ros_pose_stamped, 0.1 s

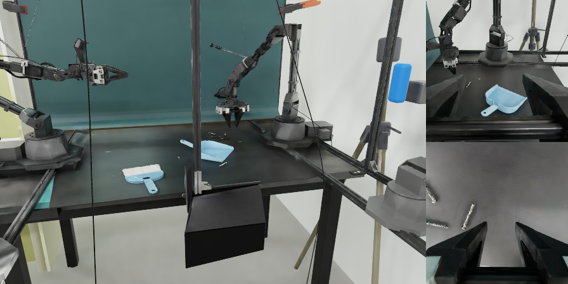R 204 -283 46, -1 0 -100, 18 -98 0, 31. L 0 179 309, 1 -100 0, -100 -1 3, 65. Camera -1128 133 425, 92 -22 -32, -23 -97 0
right_pose: {position: {x: 0.2037, y: -0.2828, z: 0.0456}, orientation: {x: -0.996, y: -0.093, z: 0.005, w: 0.001}}
right_gripper: {position: 0.0309}
left_pose: {position: {x: 0.0003, y: 0.1791, z: 0.3087}, orientation: {x: 0.510, y: -0.491, z: 0.496, w: 0.503}}
left_gripper: {position: 0.0646}

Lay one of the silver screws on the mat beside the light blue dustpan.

right_pose: {position: {x: 0.1958, y: -0.2628, z: 0.0436}, orientation: {x: -1.000, y: -0.012, z: 0.006, w: -0.003}}
right_gripper: {position: 0.0303}
left_pose: {position: {x: 0.0003, y: 0.1791, z: 0.3087}, orientation: {x: 0.509, y: -0.492, z: 0.496, w: 0.503}}
